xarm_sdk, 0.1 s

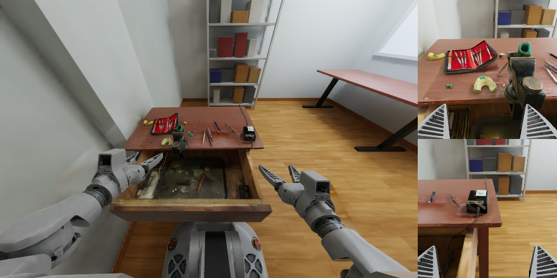R 346 -261 79, 93 -1 -36, -1 -100 0, 119. L 394 292 109, 90 -5 -43, -6 -100 0, 97. Base. Camera 54 24 512, 74 0 -67, 0 -100 -1
right.set_servo_cartesian([346.0, -261.4, 78.5, 179.8, -68.7, -0.4])
right.set_gripper_position(840)
left.set_servo_cartesian([393.6, 292.1, 108.8, 179.8, -64.7, -3.2])
left.set_gripper_position(688)
base.move(0.0, 0.0, 0.0)

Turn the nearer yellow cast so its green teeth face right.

right.set_servo_cartesian([346.0, -261.4, 78.7, 179.8, -68.7, -0.4])
left.set_servo_cartesian([408.8, 302.6, 111.0, 178.9, -61.7, -4.0])
left.set_gripper_position(595)
